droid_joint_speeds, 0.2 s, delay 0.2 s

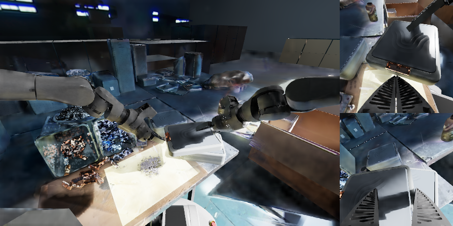R joints 46 -69 -152 -131 127 -6 -31, 310 -160 222, 61 29 -74, 16 -96 -24, 93. L joints -21 66 121 -121 -80 32 -8, 266 61 190, 31 -56 -77, -87 -49 0, 0. Base. Camera -236 24 636, 87 0 -50, 0 -100 0

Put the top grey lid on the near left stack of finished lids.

[0.01, 0.00, 0.00, 0.00, 0.00, -0.01, 0.00, 0.23, 0.00, 0.00, 0.00, 0.00, 0.00, -0.01, 0.00, 1.00, 0.000, 0.000, 0.00]
